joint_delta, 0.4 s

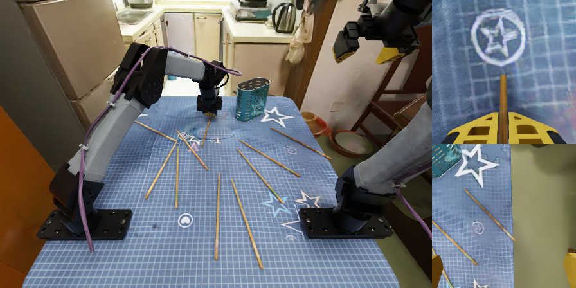R joints -14 76 97 -84 -6 -10, 269 -358 319, 47 0 -88, -3 -100 -1, 93. L joints -33 146 121 -42 -10 -23, 502 17 14, 42 -7 -90, -15 -99 1, 3. Camera -237 4 478, 76 -1 -66, -1 -100 0

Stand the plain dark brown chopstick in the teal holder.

R507508489515499493460 L495452503503486512497
